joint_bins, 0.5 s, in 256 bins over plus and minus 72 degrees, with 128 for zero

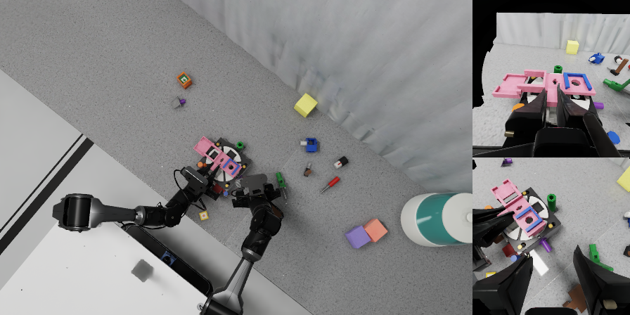R joints 11 104 -92 26 61 -44, 422 -129 113, 35 45 -82, 78 -63 -1, 61. L joints -55 108 -65 -86 -49 54, 396 5 79, 94 -1 -34, 0 -100 1, 14. Camera 274 -165 1503, 13 9 -99, 61 -79 1

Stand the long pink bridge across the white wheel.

128 128 128 128 128 128 157 128 128 128 128 128 128 0
